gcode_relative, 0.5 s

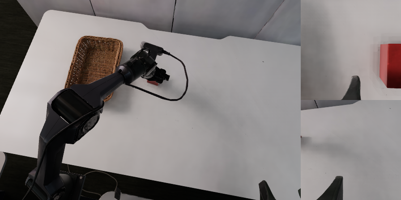R 105 -303 282, 85 11 -51, 3 -99 -16, 99. L 460 96 76, 33 0 -94, -17 -98 -6, 75. Camera 86 25 833, 33 6 -94, 18 -98 0

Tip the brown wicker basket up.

T2 G91 G1 X-15.2 Y60.8 Z15.1 A10.2 B-2.1 C5.4 S63.2
